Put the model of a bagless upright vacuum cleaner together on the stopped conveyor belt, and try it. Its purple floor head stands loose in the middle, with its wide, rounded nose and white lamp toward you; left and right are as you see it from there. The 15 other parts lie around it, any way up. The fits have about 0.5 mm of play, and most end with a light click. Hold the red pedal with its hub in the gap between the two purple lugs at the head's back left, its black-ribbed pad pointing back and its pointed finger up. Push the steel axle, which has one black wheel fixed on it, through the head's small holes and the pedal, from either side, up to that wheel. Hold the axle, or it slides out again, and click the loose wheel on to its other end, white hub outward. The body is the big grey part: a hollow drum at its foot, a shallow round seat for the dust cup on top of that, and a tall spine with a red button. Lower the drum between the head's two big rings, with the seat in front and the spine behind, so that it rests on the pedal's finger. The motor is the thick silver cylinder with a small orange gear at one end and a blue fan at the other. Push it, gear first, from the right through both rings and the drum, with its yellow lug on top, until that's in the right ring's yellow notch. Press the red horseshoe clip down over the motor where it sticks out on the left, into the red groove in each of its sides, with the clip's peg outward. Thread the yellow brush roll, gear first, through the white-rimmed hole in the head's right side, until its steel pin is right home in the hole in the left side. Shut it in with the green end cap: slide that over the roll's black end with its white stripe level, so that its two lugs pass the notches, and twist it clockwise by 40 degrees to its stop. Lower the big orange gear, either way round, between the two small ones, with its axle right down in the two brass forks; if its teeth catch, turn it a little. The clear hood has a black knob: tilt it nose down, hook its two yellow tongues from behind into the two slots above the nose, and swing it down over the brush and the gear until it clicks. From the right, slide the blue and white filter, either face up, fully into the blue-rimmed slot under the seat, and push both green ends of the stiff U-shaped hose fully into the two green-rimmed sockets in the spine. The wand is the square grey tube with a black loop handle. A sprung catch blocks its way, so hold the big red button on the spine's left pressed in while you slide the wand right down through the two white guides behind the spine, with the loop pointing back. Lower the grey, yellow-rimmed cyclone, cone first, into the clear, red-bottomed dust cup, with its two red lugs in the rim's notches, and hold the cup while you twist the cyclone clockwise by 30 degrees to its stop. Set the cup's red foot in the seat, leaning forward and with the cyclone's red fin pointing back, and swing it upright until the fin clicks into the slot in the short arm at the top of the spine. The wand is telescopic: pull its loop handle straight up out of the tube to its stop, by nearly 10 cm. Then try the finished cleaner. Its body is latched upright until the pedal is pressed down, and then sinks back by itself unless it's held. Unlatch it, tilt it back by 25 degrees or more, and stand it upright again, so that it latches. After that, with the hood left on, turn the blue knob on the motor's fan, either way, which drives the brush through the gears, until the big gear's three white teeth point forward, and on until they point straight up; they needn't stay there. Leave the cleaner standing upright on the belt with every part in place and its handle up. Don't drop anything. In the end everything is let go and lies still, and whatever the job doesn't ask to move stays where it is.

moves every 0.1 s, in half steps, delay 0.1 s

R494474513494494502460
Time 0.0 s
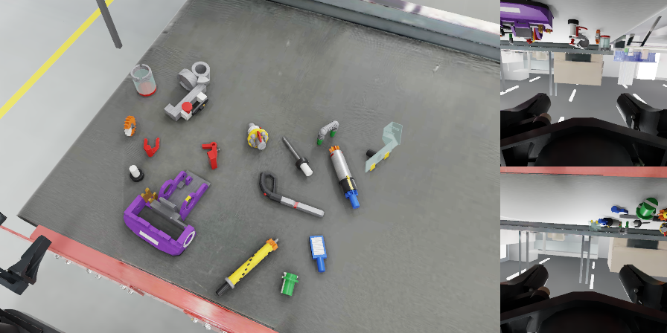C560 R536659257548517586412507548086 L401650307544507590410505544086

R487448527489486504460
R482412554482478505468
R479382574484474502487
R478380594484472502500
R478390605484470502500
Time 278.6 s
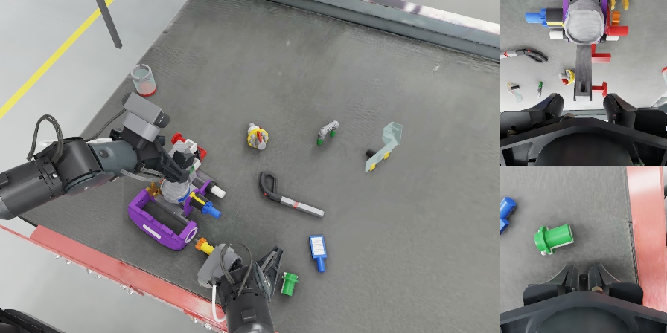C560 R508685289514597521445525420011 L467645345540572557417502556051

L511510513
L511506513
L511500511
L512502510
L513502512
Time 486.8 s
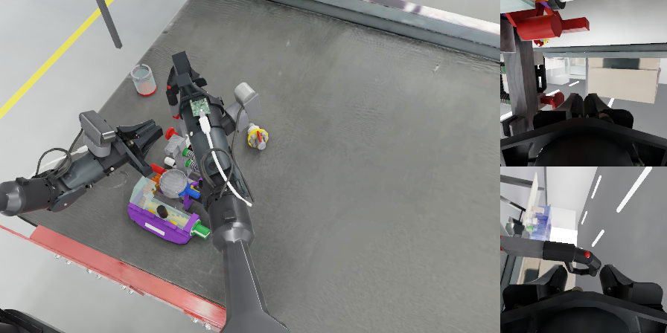C560 R473611366468484593489403480039 L452653364570510570429501571000

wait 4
R502502499
R503506497
R501506497
hold
hold
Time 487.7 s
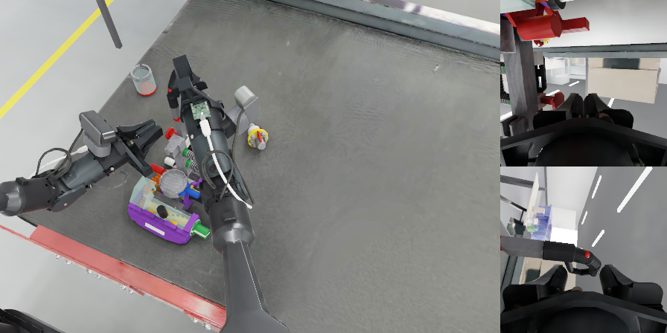C560 R473612365468484593489403480039 L452653364570510570429501571000

R502496499
R502496499
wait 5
R500504500
R500510500
R500510500
R501512502
R501512502
R503514501
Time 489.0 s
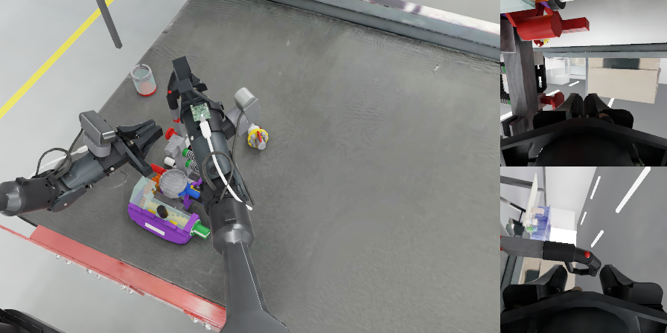C560 R473612365467483593490403479039 L452653364570510570429501571000

R503518503
R501514504
R501514504
R501514504
R502514506
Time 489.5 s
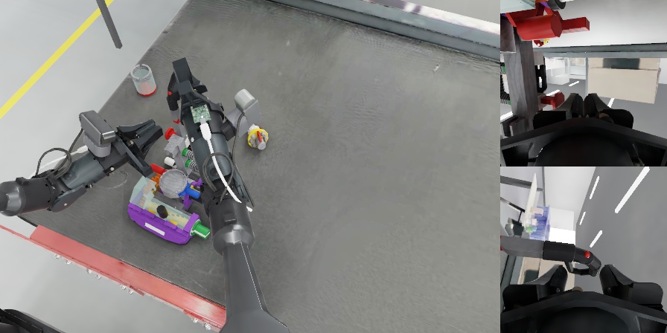C560 R473613365467483593490403478039 L452653364570510570429501571000

R502512506
R501512504
R501512504
R501512504
R501510504
R501504502
hold
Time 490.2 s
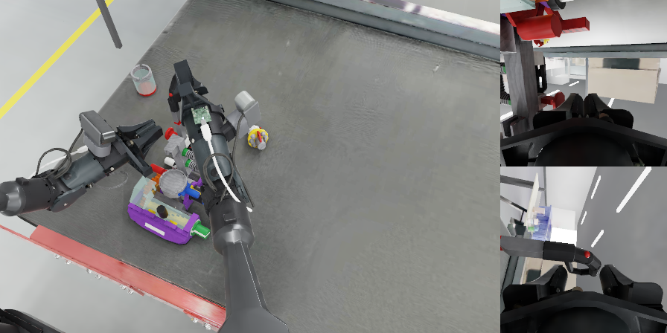C560 R473614365467484593489403479039 L452653364570510570429501571000

hold
L507498497
L514496492
L520496490502498499500
L522494490
L515494494
R500500500497500499490 L511496496
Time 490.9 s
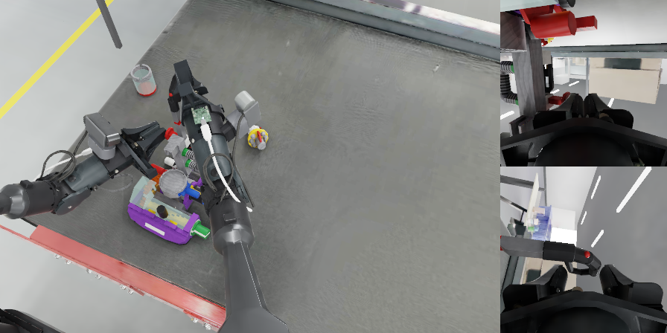C560 R473614365467484593489403479039 L455652363570509571429501570000

R498498501 L511498494
R496498501 L512496493503502501500
R494498502 L515496490
R494496500497498499490 L517496489
R492496501 L519496488504504500500
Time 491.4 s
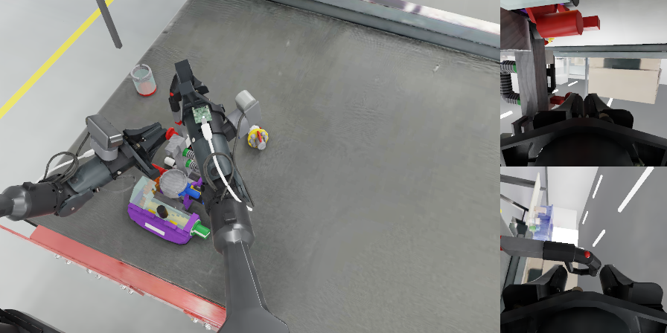C560 R474614366468485593489403480039 L456653362569510571428502570000

R494496500 L519496488505506502500
R492494501 L519496488505506502500
R494492500 L515496490504504500500
R493490498 L515496490504504500500
R493490498 L514496491
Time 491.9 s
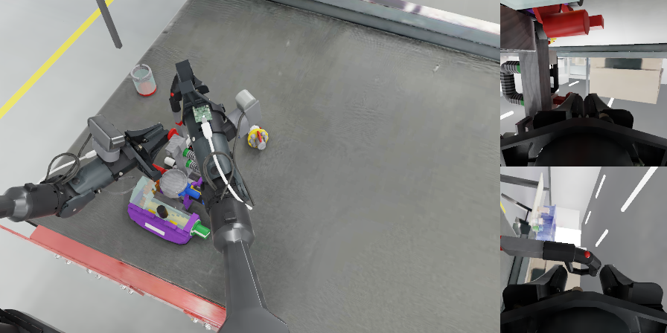C560 R474615366468487594489402482039 L457653362570510571429501570000

R493490498 L514496492
R493490498 L514496492
R495490498 L512496493
R495490498 L512496493
R495492498 L511496494
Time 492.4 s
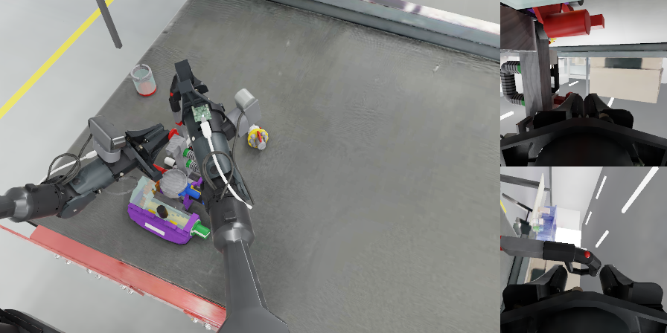C560 R473615366468487594488402482039 L457652361570509571429501570000

R497492497 L511496494
R497492497 L509496495
R497492497 L509496495
R497494497 L507496495
R497494499 L507498495
R497494499 L507498495
R497494497 L507498495
R497494499 L507498495
R497494499 L507496495
R497494499 L507498495
R497496499 L507498495
R497496499 L507498495
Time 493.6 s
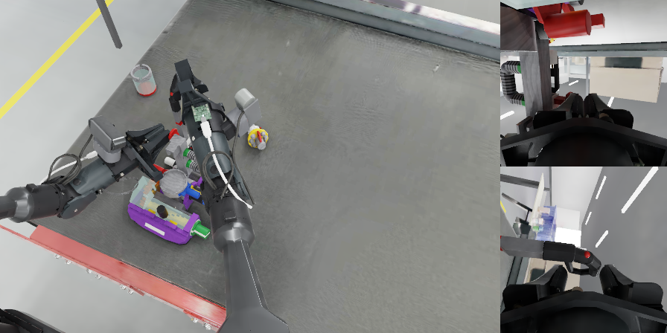C560 R473615366468487594488402482039 L458652361570509571429501570000

R501498497 L505498496
R506502498 L505498496
R507504497501500504490 L503498497
R512506498502502506490 L503498497
R512510498 L503498497
R511514500 L503496497
R509516501 L503498497
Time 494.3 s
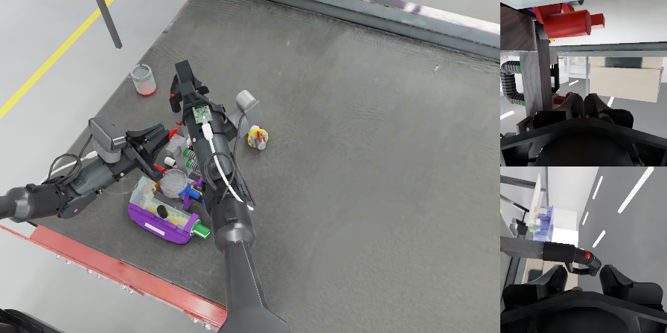C560 R474615366467485593489403480039 L457652361570509571429501570000

R507518502 L503498497
R507522502 L503498497
R508524503 L503498497
R508526503 L503498497
R508530503493502498490 L503498497
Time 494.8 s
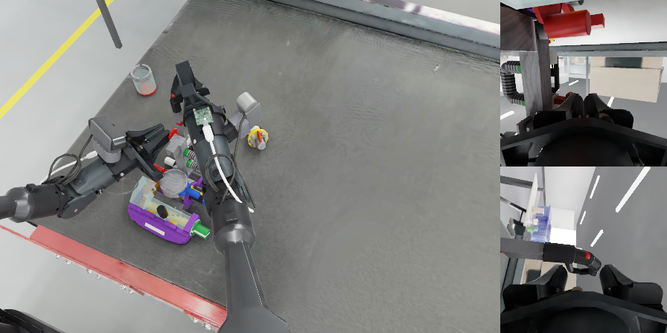C560 R474615365467483593491403479039 L457652361570509571429501570000

R508534503493502498490 L503498497
R508538503494502500490 L503498497
R508536503494502500490 L503498497
R508536505493504498490 L503498497
R508536505490504497490 L503498497
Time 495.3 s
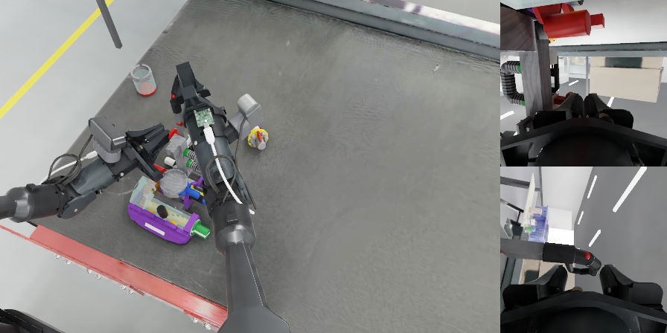C560 R474615365467481593492403477039 L457652361570509571429501570000

R507536506490502497490 L503498497
R505536507490502497490 L503498497
R507536506490502497490 L503498497
R507534506490502497490 L503498497
R505534507490502497490 L503498497
R504532505492502497490 L503498497
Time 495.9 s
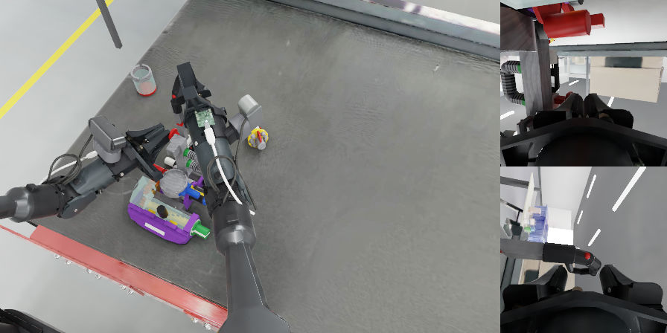C560 R474615365468481593492403477039 L457652361570509571429500570000

R504530505492502497490 L503498497
R504528505492502497490 L503498497
R502528506492502497490 L503498497
R502526506492502497490 L503498497
R501524504494502496490 L503498497
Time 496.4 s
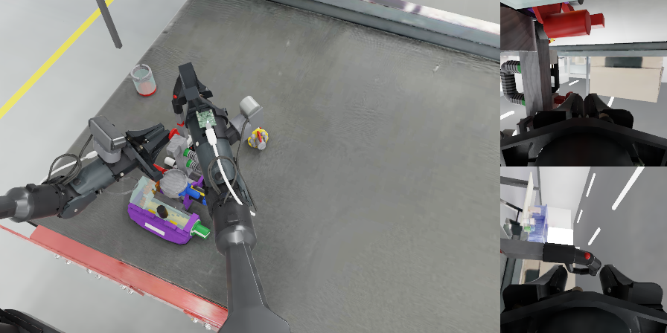C560 R475615365468480593493403477039 L458652361570509571429500570000

R500522504493502494490 L503498497
R500522504494502496490 L503498497
R500520504494500496490 L503498497
R500518504494500496490
R499516503496500495490
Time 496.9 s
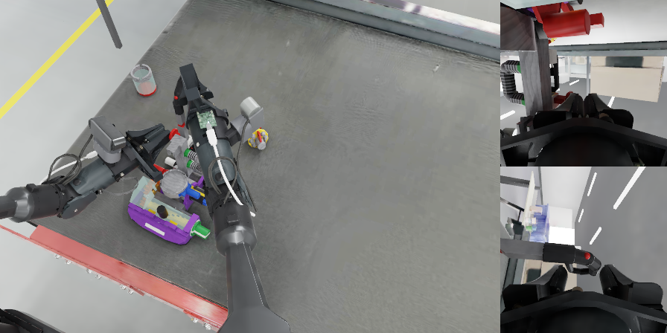C560 R475616365469481593493403478039 L458652361570509571429500570000

R499514503
R499514503
R499508503
R501500502
R501496504497500499490
R501490504
R503484501
R504478500501500502490
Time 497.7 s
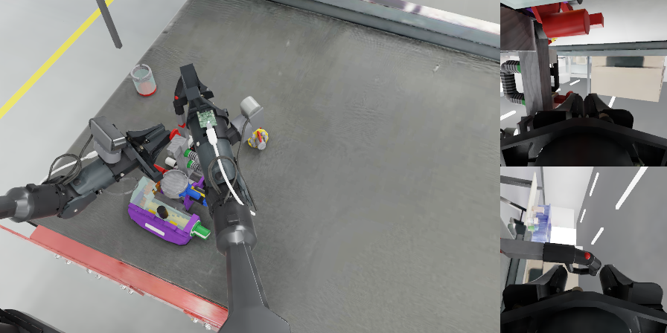C560 R475616365469483593493402480039 L458652361570509570429500571000

R504480499
R503480497
R503482497
R503486497
R503488497
R502492499
R502494499
R502496499
R502498499
R501502497
R500504500
R500506500502500499490
